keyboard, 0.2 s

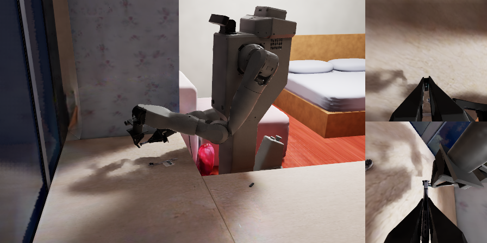R -183 792 1848, -87 41 -27, -48 -67 57, 11. L -265 800 1840, -16 95 26, 75 -5 66, 10. Camera 876, 0 34 94, 100 0 0

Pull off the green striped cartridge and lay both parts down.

R> d7 w3 x11 L> a7 r3 s7 x10
